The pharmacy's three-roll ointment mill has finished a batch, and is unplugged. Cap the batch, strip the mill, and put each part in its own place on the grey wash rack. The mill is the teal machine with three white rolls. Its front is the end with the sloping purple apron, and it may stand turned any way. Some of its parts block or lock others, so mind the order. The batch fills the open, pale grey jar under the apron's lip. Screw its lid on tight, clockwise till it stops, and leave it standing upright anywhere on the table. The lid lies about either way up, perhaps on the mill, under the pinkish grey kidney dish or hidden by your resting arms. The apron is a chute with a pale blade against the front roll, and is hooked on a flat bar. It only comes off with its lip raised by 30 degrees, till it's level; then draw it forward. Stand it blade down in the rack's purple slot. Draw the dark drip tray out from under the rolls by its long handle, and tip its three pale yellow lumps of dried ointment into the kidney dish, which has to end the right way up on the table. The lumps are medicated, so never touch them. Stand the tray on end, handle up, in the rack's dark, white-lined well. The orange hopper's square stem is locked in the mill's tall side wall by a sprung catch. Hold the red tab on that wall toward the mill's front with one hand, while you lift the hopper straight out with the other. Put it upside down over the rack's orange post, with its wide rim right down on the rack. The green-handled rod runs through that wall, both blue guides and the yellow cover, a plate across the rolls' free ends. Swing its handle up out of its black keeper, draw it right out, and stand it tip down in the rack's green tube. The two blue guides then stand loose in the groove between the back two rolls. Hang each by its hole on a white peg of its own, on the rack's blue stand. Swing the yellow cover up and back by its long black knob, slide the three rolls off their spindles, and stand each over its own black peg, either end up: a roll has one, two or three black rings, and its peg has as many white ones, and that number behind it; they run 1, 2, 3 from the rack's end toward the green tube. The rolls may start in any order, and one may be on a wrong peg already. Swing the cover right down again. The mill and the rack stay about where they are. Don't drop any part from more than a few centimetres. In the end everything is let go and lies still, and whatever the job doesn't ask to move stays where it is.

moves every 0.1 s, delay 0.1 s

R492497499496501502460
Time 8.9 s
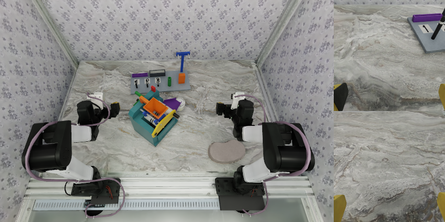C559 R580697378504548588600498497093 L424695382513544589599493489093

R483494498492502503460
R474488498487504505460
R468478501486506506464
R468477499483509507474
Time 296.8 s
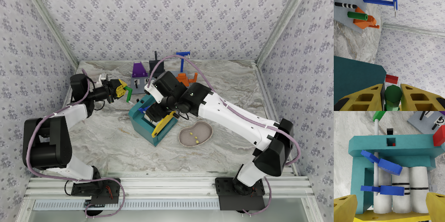C559 R489657349454580538564500577070 L455663382587516547507402521015

L490503508500495501490
L490503508499495501490
L490503508500495501490
L490503508500495501490
L490503508500495501490
L490503508500495501490
L490503508500495501490
L491503508500495502509
L493503508501496503500
L494503508502496503500
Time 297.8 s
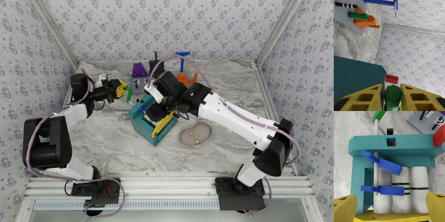C559 R489657349454580538564500577070 L455663382587516547507402521015

L494502507503496504500
L496502505503496504500
L499502503503496504500
L499502503503496503500
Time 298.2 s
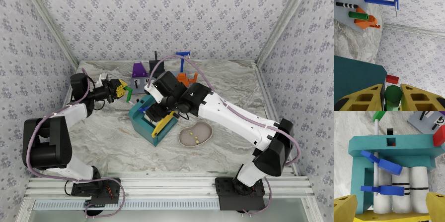C559 R489657349454580538564500577070 L455663382587517547508403522015

L501502501503497503500
L503502499503498502500
L503502498502498502500
L505502496503499502500
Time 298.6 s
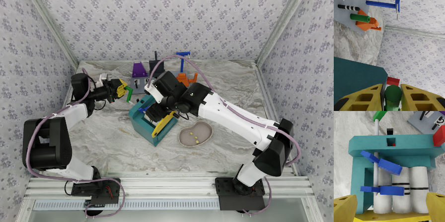C559 R489657349454580538564500577070 L456663383585519549509403522015

L507502494
L508501493
L507501493
L507501492502502500500
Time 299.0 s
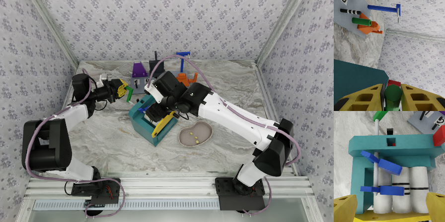C559 R489657349454580538564500577070 L456663383583520552510403522015

L507501492502503499500
L507500492502503499500
L507500491503504499500
L506500492502504499500
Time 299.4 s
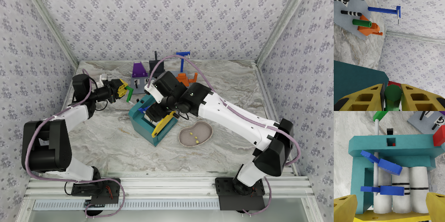C559 R489657349454580538564500577070 L456663383582520553510403522015

L505500493501504499500
L505500493501505499500
L505500493500505499500
L505501494500504499500
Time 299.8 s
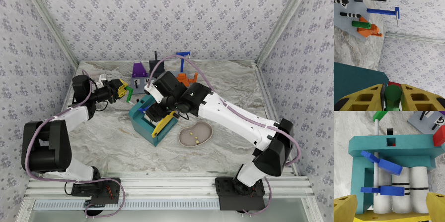C559 R489657349454580538564500577070 L456663383582519554510403520015

L505501494500504499500
L505501494500504499500
L504501494499504499500
L504501494499504499500
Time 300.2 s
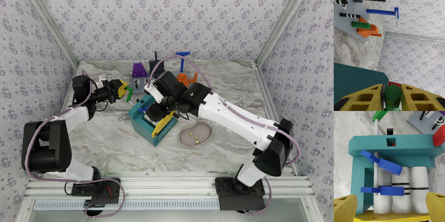C559 R489657349454580538564500577070 L456663383582519554510402519015

L505501494499504499500
L504500494499504499500
L504500494499504499500
L504500494499504499500
L504500494499504499500
L504500495499504499500
L504500495499504499500
L500500497500502501500
L497499499500500502500
L496499500
L495499502500499504500
L493498505500497505500
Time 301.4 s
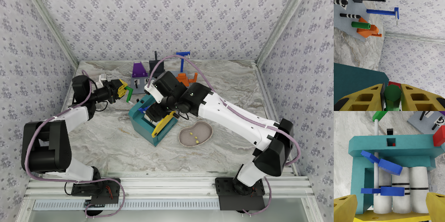C559 R488657349454580538564500577070 L455663383582519554510402519015

L493498505500497505500
L490498507500495506500
L488498509501494507500
L489498509501494506500
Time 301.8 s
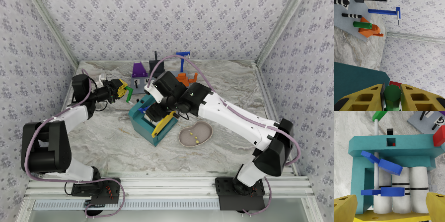C559 R488657349454580538564500577070 L455663383582521554512403520015

L490498509501494506500
L490498509502494505500
L490498509502494505500
L490498509502494505500
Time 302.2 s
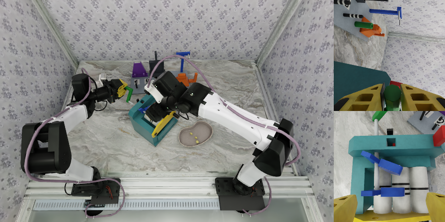C559 R488657349454580538564500577070 L455663383582522553513403520015

L490498509502494505500
L490498509502494505500
L490498509502494505500
L490498509502494505500
L490498509502494504500
L490498509502494504500
L490498509502494504500
L490498509502494504500
L490498509502494504500
L490498509503494503500
L490497508504494502500
L490497507505494501500
L490497506506494500500
L490498505506495499500
L491498505506495498500
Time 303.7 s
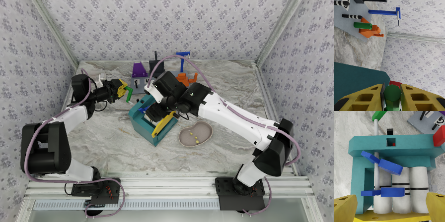C559 R488657349454580538564500577070 L455663383581521554513403518015

L491498505506495498500
L491498504506496497500
L491498504506496497500
L492498504506496497500
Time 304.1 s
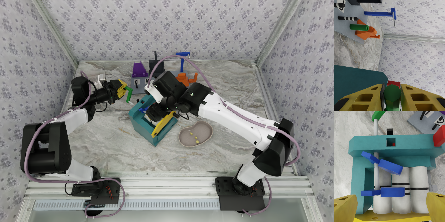C559 R488657349454580538564500577070 L455662382581516556510401513015

L492499504505497497500
L493499504505497497500
L493499504504497496500
L493499504505497496500
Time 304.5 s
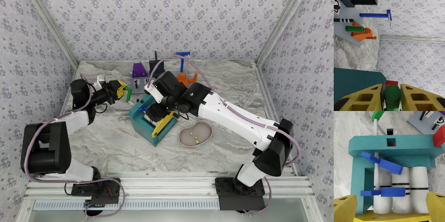C559 R488657349454580538564500577070 L454662382581512558508401510015

L493500503505498496500
L494499503505498496500
L494500502505498496500
L494500502504498496500
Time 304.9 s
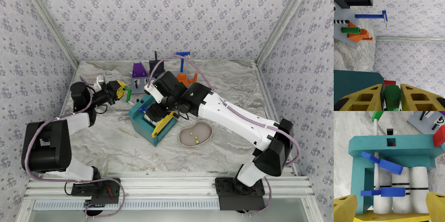C559 R488657349454580538564500577070 L454661381581507559504400506015

L495500502504498496500
L495500501504499496500
L495500501504499496500
L495500501504499496500
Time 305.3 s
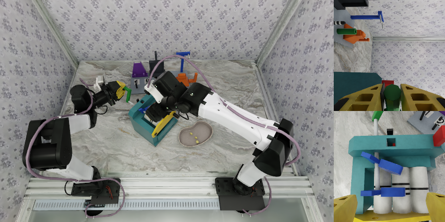C559 R488657349454580538564500577070 L454661381580503559502400502015

L496500500504499496500
L496500500504499496500
L496500500504499496500
L497501500504499496500
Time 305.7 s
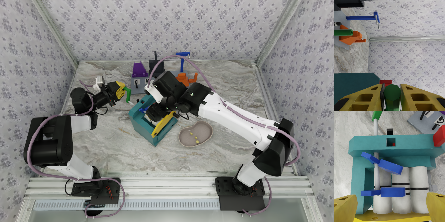C559 R488657349454580538564500577070 L454660381580498560499400499015

L497501500503499497500
L497501500502500498500
L497501500
L498502501
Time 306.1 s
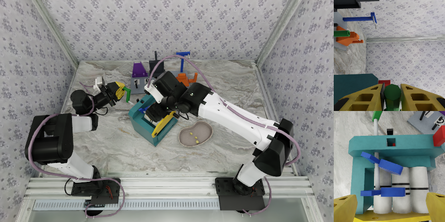C559 R488657349454580538564500577070 L453660380580496560497400497015

L498501500
L498501500
L498501500
L498501500
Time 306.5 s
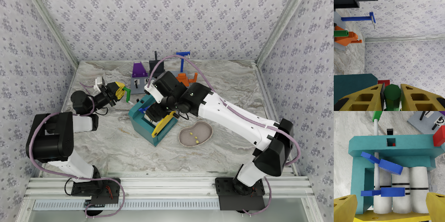C559 R488657349454580538564500577070 L453660380580495560496400496015

L498501501
L498502501
L498502501
L498502501
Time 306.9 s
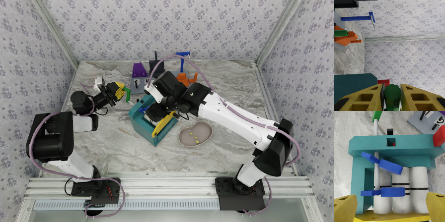C559 R488657349454580538564500577070 L453660380580494559496400496015

L498502501
R497501501498501497509 L498502501
R494503502495502494509 L498502501
R492504502493503492505 L498502501
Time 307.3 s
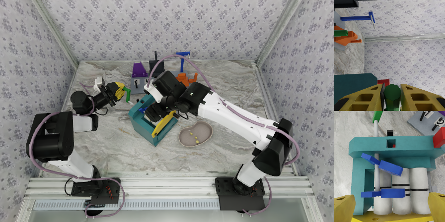C559 R487657350454580538564500577076 L453660380580494559496400496015

R497509500491505490500 L499502501
R502512497490506488500 L499502501
R505513497490506487500 L498502501
R506513497490506487500 L498502501
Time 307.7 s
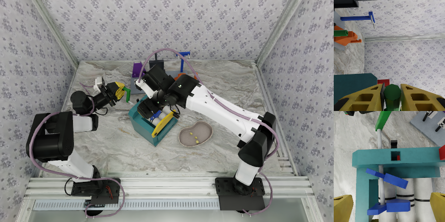C559 R481656352459584534565501576079 L453660380580494559496400496015

R507513496490506487500 L499502501
R508513496490506487500 L498502501
R508513495490505487500 L498502501
R509513494491505487500 L499502501
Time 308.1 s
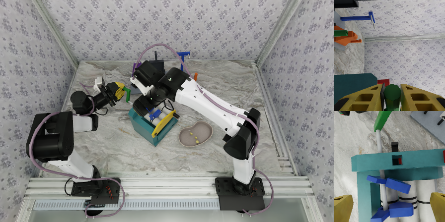C559 R478657354465589530568502573079 L453660380580494559496400496015

R510513494491505487500 L499502501
R511513493491504488500 L499502501
R511513493492504488500 L498502501
R512513493492504488500 L498502501
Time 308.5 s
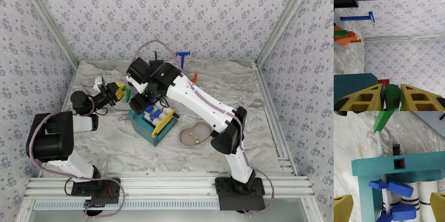C559 R477658355470592526570502572079 L453660380580494559496400496015

R512512493492504488500 L499502501
R512512493493504489500 L499502501
R514513492493504489500 L499502501
R515513491493503489500 L499502501
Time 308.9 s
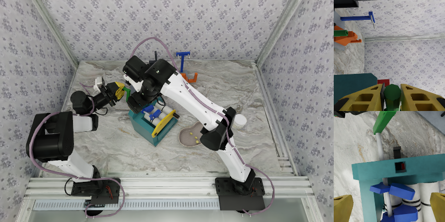C559 R475658355473593524571503571079 L453660380580494559496400495015

R514512492493503489500 L499502501
R514515493494503490500 L498502501
R515517492494503489500 L499502501
R512519495495502491500 L499502501
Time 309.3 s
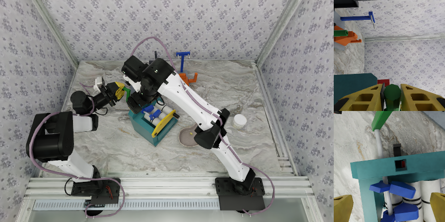C559 R476659355475594522572502570079 L453660380580494559496400495015

R511519497496502492500 L499502501
R510518497496502492500 L499502501
R509516498497502494500 L499502501
R507510500499502496500 L499502501
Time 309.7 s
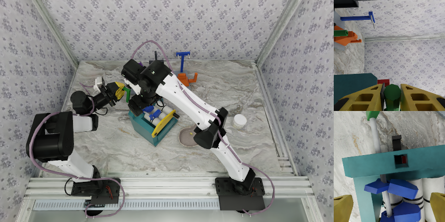C559 R476663354479596519572501570079 L453660380580494559496400495015

R507513501499502496500 L499502501
R507505501 L498502501
R508498501 L499502501
R509490500 L499502501
